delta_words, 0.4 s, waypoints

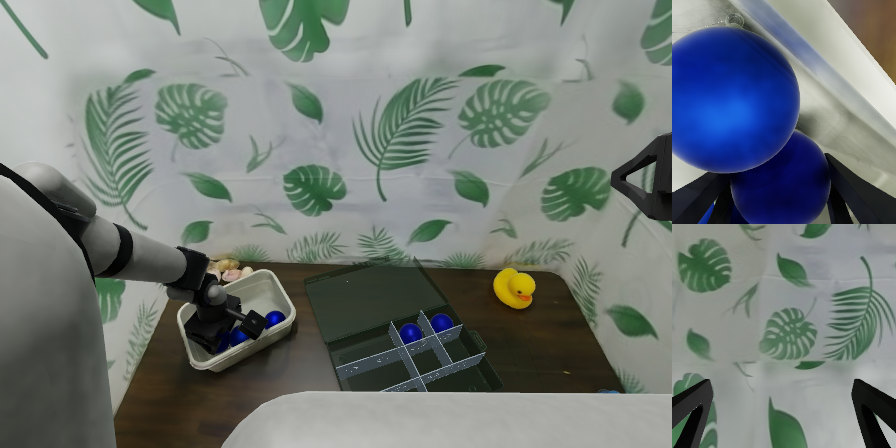R 320 192 254, 2 61 79, -100 0 3, 89. L -249 676 327, -9 98 -17, -29 -19 -94, 52. Base. Camera 708, 0 71 71, 100 0 0

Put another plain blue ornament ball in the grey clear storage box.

R right 0 L tipaway 0 close 6 B500500500
